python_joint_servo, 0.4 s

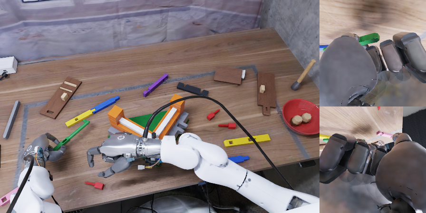R joints -50 -23 -43 -112 -37 3 26, 354 215 145, -19 65 -74, -85 -49 -21, 25, tips -31 -140 247, -30 -176 249, -8 -135 151, 11 -139 143, 32 -146 135. L joints 75 32 -1 -118 38 35 -21, 514 349 53, 35 -37 -86, 72 69 0, 10, tips -19 157 236, -18 174 237, 0 141 147, 18 145 139, 35 150 128. Camera 48 86 883, 55 -12 -83, -21 -98 0
right.servo_j([-0.867, -0.407, -0.757, -1.953, -0.643, 0.056, 0.460])
right.gripper.move(0.025)
right.move_thumb(-0.031, -0.140, 0.247)
right.move_index(-0.030, -0.176, 0.249)
right.move_middle(-0.008, -0.135, 0.151)
right.move_ring(0.011, -0.139, 0.143)
right.move_little(0.032, -0.146, 0.135)
left.servo_j([1.315, 0.554, -0.013, -2.059, 0.656, 0.617, -0.358])
left.gripper.move(0.010)
left.move_thumb(-0.019, 0.157, 0.236)
left.move_index(-0.018, 0.174, 0.237)
left.move_middle(0.000, 0.141, 0.147)
left.move_ring(0.018, 0.145, 0.139)
left.move_little(0.035, 0.150, 0.128)

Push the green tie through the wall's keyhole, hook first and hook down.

left.servo_j([1.309, 0.611, -0.092, -2.150, 0.575, 0.682, -0.566])
left.gripper.move(0.000)
left.move_index(-0.019, 0.175, 0.237)
